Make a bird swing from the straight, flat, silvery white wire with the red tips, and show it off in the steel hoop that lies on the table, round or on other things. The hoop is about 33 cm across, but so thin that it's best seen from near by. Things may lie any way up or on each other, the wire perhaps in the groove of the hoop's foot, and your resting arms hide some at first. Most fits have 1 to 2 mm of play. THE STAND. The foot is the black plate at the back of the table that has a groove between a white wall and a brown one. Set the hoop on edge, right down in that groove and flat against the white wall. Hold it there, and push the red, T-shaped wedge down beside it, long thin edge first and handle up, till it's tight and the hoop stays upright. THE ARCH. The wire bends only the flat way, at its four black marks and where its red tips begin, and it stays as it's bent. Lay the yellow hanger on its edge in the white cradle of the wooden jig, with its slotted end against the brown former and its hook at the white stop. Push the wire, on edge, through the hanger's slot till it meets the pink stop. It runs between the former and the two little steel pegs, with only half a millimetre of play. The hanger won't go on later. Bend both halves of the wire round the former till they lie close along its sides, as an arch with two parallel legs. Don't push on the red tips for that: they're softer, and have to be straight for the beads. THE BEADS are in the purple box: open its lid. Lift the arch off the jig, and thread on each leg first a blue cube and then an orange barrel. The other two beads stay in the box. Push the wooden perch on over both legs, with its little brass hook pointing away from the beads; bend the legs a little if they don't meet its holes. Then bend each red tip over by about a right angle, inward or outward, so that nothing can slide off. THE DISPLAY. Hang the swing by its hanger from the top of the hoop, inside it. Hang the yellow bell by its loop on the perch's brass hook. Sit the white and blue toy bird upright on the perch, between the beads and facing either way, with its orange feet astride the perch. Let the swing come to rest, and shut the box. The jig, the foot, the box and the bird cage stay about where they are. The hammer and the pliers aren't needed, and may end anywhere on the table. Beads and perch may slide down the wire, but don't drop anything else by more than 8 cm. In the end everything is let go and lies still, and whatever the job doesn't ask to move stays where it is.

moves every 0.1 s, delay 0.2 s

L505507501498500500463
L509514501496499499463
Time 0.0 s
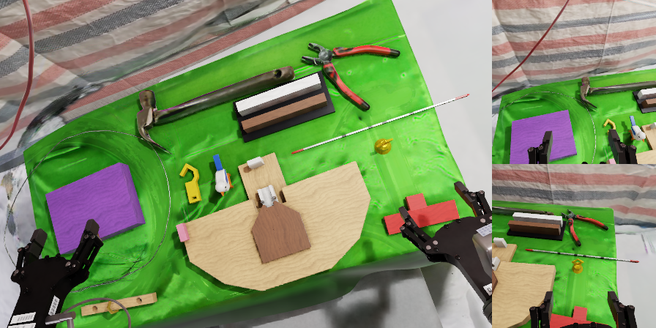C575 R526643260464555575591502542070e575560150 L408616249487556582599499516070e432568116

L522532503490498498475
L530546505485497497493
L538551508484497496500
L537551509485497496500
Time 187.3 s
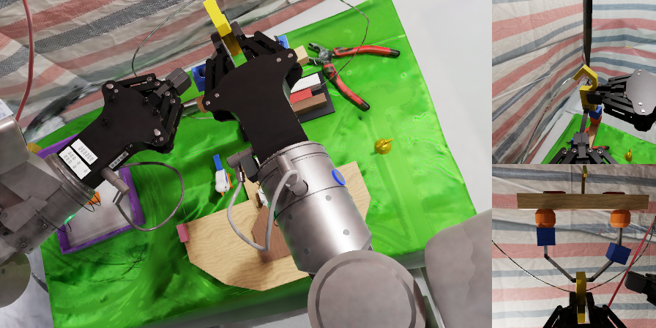C575 R471583296458520588410500457011e565529261 L459590289567524571573501431000e400572161

L504503504
L502503502
L502505501
L500506500
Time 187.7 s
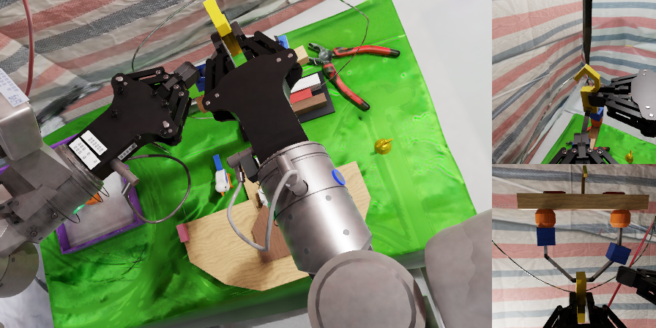C575 R471583296458520588410500457011e565529261 L461592291567524570572500431000e401573163

L500507500
L500507499
L501507499
L501505499
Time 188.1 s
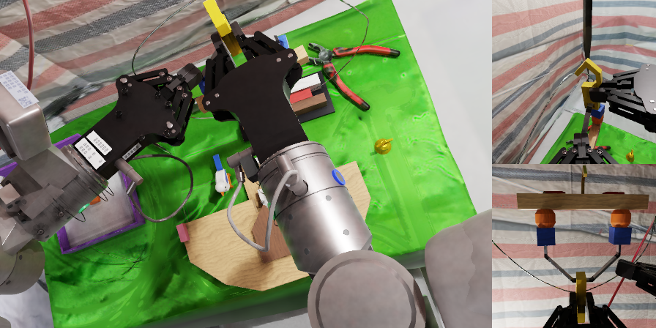C575 R471583296458520588410500457011e565529261 L461594291567524570572500431000e402573164

L501503499
hold
hold
hold
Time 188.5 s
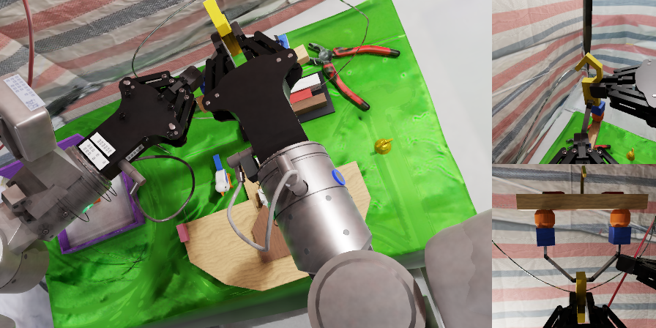C575 R471583296458520588410500457011e564529261 L461596291567524570572500431000e402573164

R499500502 L499500497
R498501505 L497499496
R497501506500501500490 L495498496
R496500506e503514494 L494496496
R495500505501501501490e505518493 L495496496
R499503505 L495497496
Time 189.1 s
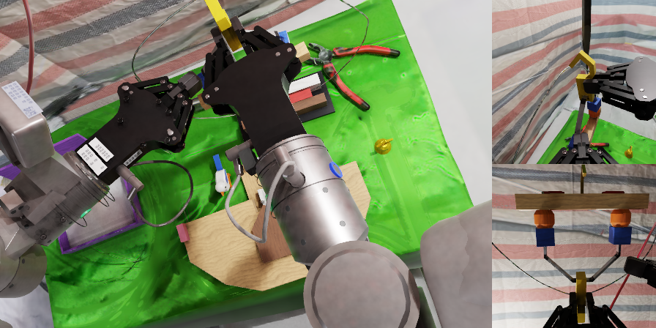C575 R470583298458519589410501457011e564530261 L460596289567525570572500431000e401573162

R498503505501502500490 L495497496
R497501505 L494497496
R496501504501501501490e503514493 L494497496
R496502505502501501490e504518491 L494497496
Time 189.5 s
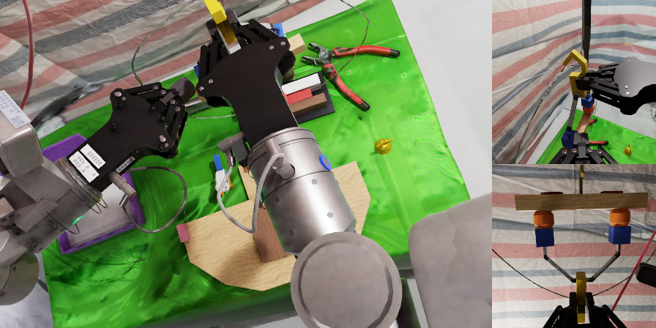C575 R469584300460518590409500459011e565535259 L458595288567525570572500430000e400572160

R499505505501502501490 L495497495
R499505505501502501490 L495497496
R497503503502502501490 L495497496
R497504503503502501490e498520490 L495496496
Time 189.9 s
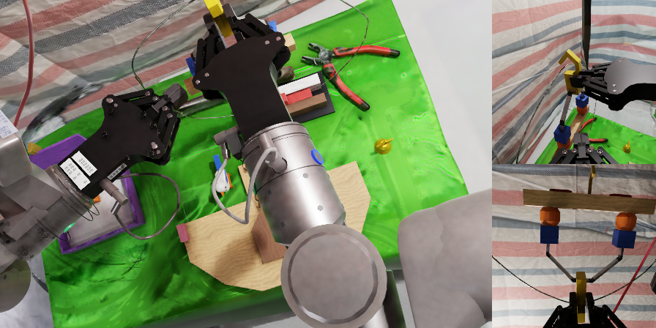C575 R469585302461516591408500461011e565539257 L456595286567525570572500431000e399572159

R497505502503502501490e500524487 L495496496
R500509501502503501490 L495497496
R500509500502503501490 L494497496
R498507499502503502490 L494497495
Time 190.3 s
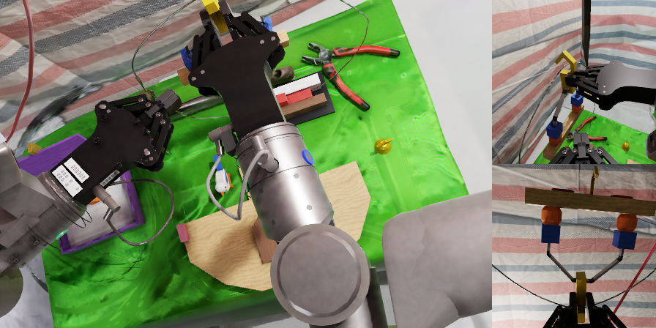C575 R468586303464511593407501464011e564545254 L455594284567525570572500431000e398571157

R498504499e500515490 L496497497
R498502499e503512491 L499498499
R501502500 L500498500
L500498500
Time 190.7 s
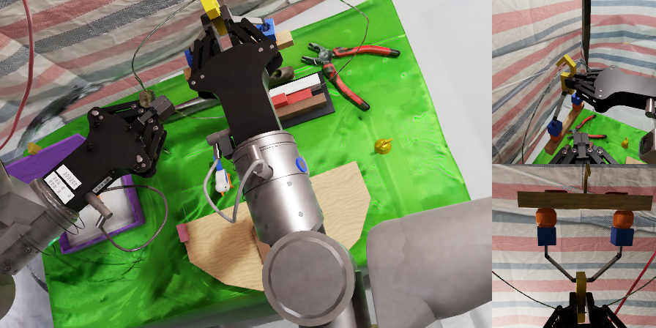C575 R467587303466508594406500466011e563549252 L453594283567525570572500431000e397570155

L500498500
L499498501
hold
hold
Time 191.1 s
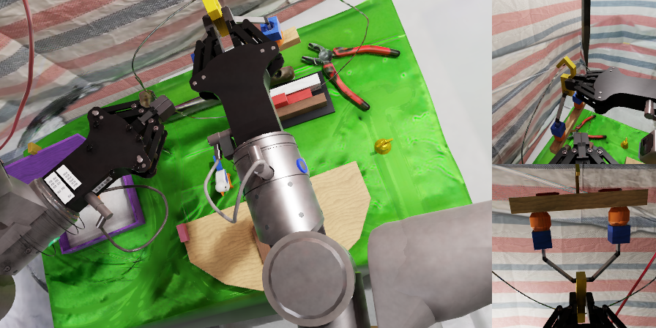C575 R467588303467508594406500467011e563550251 L454593283567524570572500430000e397570155

hold
hold
hold
hold
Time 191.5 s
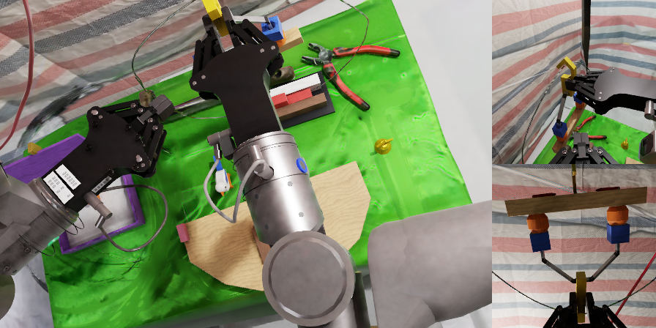C575 R467588303467508594406500467011e563550251 L453593283567524570572500431000e397570155

hold
hold
hold
hold
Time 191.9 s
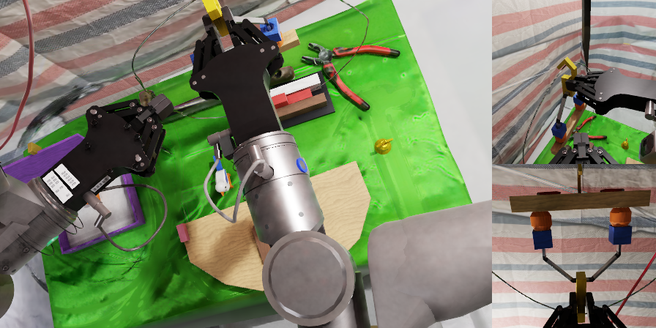C575 R467588303467508594406500467011e563550251 L453593283567524570572500431000e397570155

hold
hold
hold
hold
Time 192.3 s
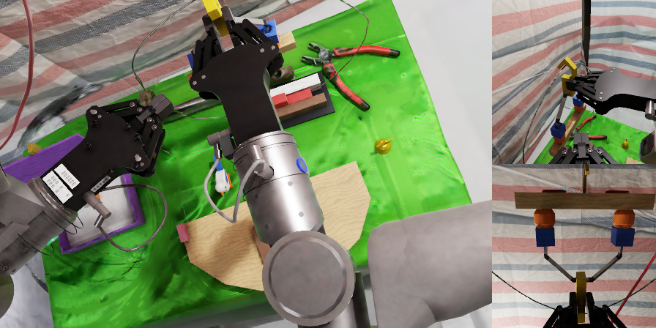C575 R467588303467508594406500467011e563550251 L453593283567524570572500431000e397570155

hold
hold
hold
hold
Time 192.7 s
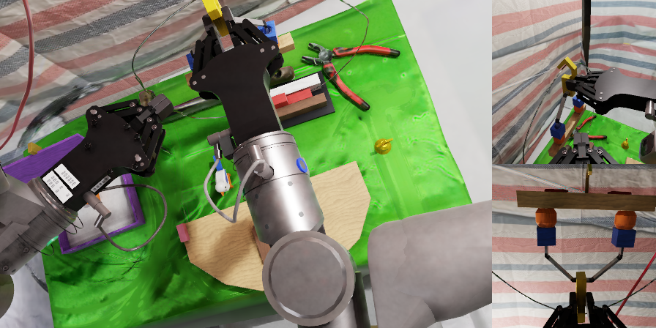C575 R467588303467508594406500467011e563550251 L453593283567524570572500431000e397570155

hold
hold
hold
hold
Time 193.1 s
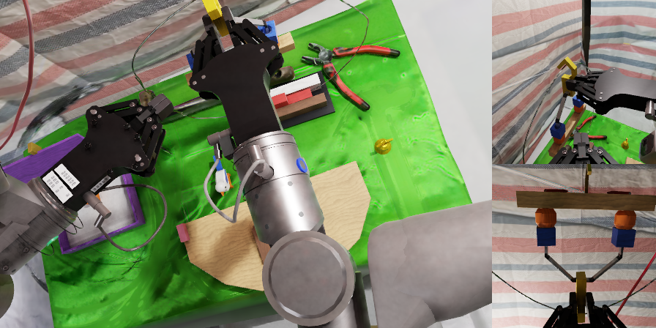C575 R467588303467508594406500467011e563550251 L453593283567524570572500431000e397570155

hold
hold
hold
hold
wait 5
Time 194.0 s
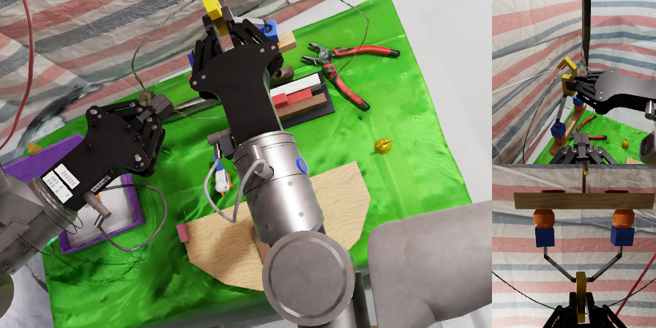C575 R467588303467508594406500467011e563550251 L453593283567524570572500431000e397570154

hold
R500500500500500500520 L497507496499497501534
R500500500500500500520 L494514492497493501534
R500500500500500500516 L488533481493485502527
Re507512488 L483546473491479503508
R501500497e509515485 L482555466490477503500
R505504493 L482554467490477502500
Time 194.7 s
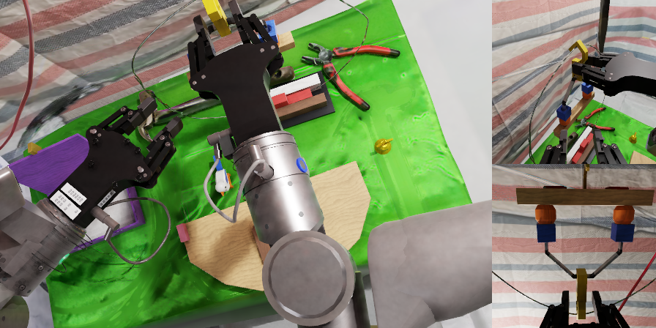C575 R467587304466507594406500466029e564551250 L447604278551532580585498447033e401571146

R508504478 L483553467491476501500
R514503468 L482553467492475501500
R518515468495502508500e517519473 L482554467493475501500
R520523475492505517500e516525466 L482555467494475501500
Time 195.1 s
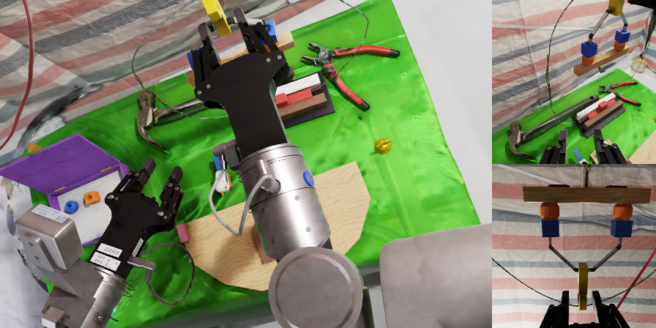C575 R470587299467507594406500467029e567555246 L439622267524542588597497475033e410572133

R522531482489509525500 L482555467495474501500
R521534487487510528500 L483556467495474501500
R519533490487510528500e506522463 L490541475496482501500
R518532490487510529500e507522459 L494527484498489500500
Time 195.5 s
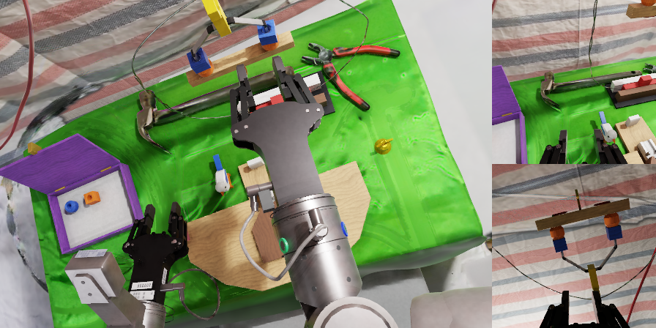C575 R478595291473510596407470477029e572562235 L430643255489548587599499512033e425574127

R521535488486511530500 L496511493500495500500
R521533488487510529500 L499504497
R519531489488510529500e505509474
R519530491488510529500e507511464
